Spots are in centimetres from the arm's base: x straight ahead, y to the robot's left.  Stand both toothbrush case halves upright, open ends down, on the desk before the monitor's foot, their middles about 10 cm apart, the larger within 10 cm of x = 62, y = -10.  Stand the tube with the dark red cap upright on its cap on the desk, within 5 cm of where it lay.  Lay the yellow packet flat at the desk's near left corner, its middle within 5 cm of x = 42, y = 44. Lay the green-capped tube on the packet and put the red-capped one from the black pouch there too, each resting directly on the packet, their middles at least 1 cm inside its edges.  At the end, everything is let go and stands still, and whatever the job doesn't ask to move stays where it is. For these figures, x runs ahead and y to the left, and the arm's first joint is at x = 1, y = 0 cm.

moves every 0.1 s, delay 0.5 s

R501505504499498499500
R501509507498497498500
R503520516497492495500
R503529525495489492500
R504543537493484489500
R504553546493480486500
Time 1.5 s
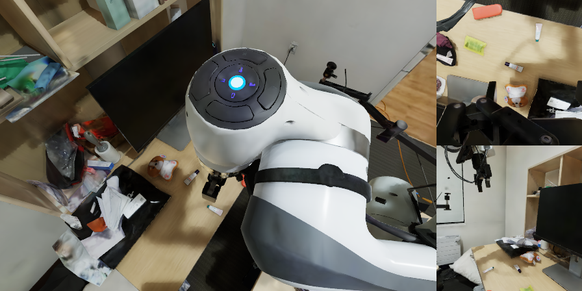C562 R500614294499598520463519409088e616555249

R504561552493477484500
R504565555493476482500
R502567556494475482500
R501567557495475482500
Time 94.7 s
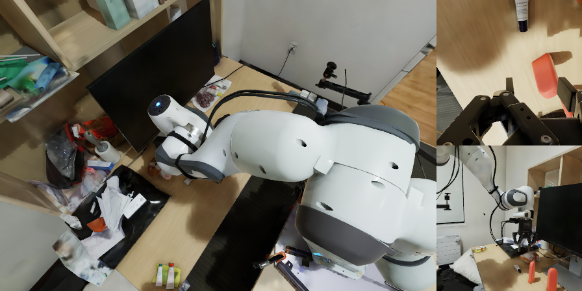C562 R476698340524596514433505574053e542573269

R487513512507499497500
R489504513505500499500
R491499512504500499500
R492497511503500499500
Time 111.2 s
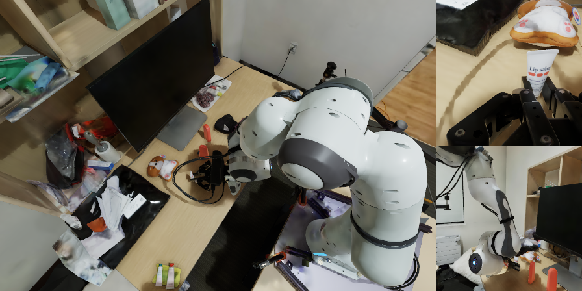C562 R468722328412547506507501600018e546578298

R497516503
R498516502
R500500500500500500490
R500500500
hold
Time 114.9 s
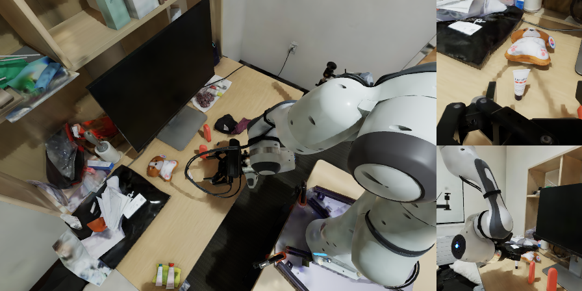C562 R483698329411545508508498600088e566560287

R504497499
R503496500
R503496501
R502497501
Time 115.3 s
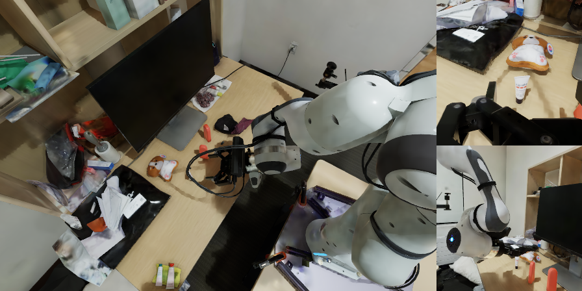C562 R485693328411544508508498600088e572557284

R501498500
hold
hold
hold
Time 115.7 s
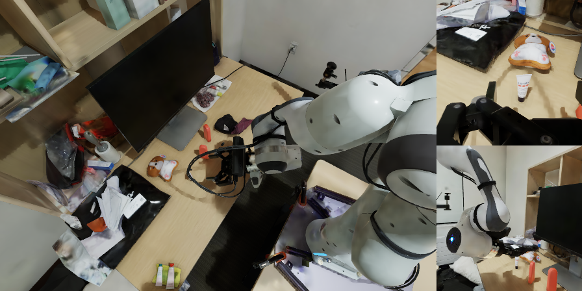C562 R485693327411545507507499600088e573557284

hold
hold
hold
hold
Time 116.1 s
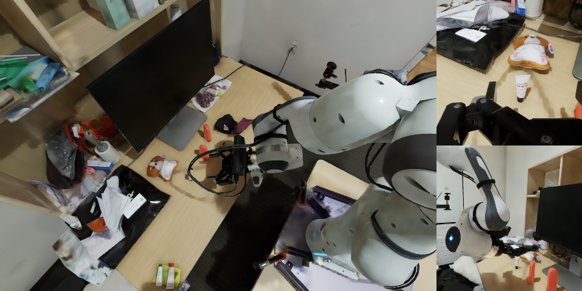C562 R486692327411544507507499600088e574557284

hold
hold
hold
hold
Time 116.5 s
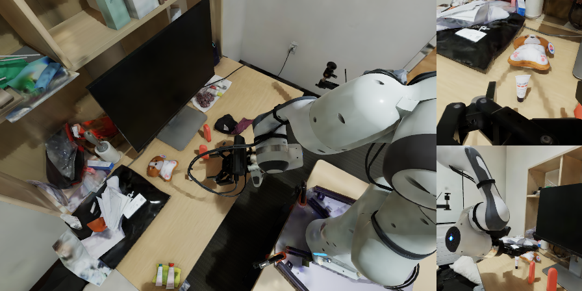C562 R486692327411544507507499600088e574557284

hold
hold
hold
hold
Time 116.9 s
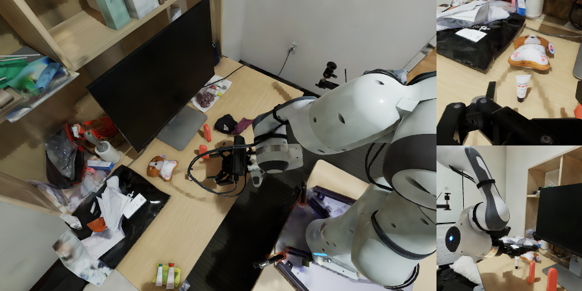C562 R486692327411544507507499600088e574557284

hold
hold
hold
hold
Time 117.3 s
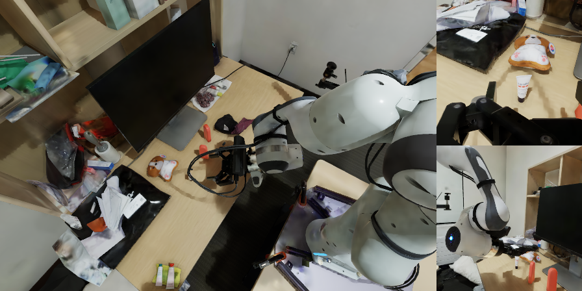C562 R486692327411544506507499600088e574557284

done
